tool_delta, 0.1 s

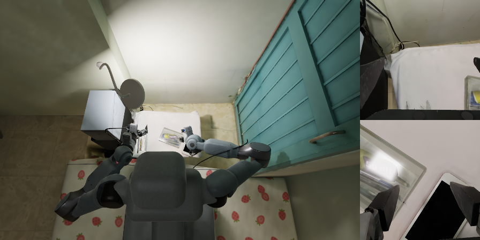R 54 1334 394, -14 91 39, 95 2 30, 64. L -254 1182 436, 13 56 82, 99 -2 -14, 101. Camera 1416, 1 93 37, 100 -1 0

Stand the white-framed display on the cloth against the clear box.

R483503492494498517515
